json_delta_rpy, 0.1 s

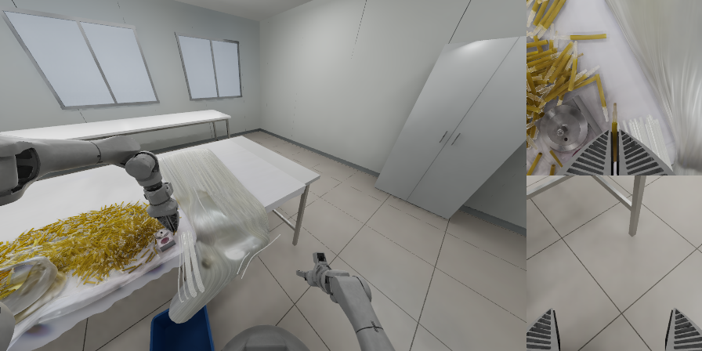R 444 -223 -203, 50 1 -87, -1 -100 -2, 119. L 508 425 60, 0 0 -100, 22 -98 0, 5. Base. Camera 57 24 644, 84 -1 -54, 0 -100 1

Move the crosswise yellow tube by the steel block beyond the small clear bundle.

{"left": {"position": {"x": 3.1, "y": 0.9, "z": -0.7}, "rotation": {"roll": 0.4, "pitch": 0.1, "yaw": 1.0}, "grip": 0.01}}
